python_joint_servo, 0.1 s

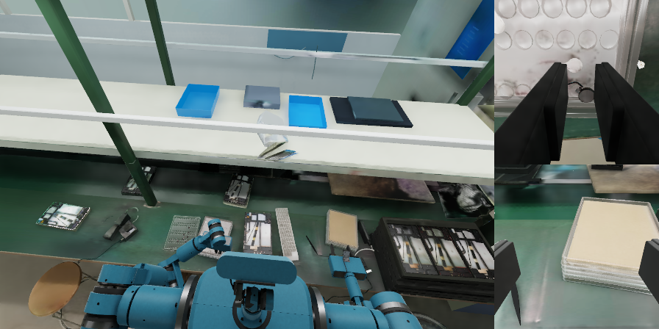R joints 70 -90 77 116 -31 -29 -153, 387 -429 140, 94 -2 -34, -2 -100 2, 72. L joints -105 -95 150 -113 -12 125 -59, 349 180 56, 0 1 -100, -13 -99 -1, 15. Camera -111 16 1252, 67 4 -74, 8 -100 2
right.servo_j([1.220, -1.577, 1.337, 2.028, -0.545, -0.510, -2.679])
right.gripper.move(0.072)
left.servo_j([-1.827, -1.661, 2.620, -1.969, -0.208, 2.174, -1.036])
left.gripper.move(0.015)

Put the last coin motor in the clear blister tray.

left.servo_j([-1.814, -1.672, 2.609, -1.962, -0.192, 2.173, -1.018])
left.gripper.move(0.016)
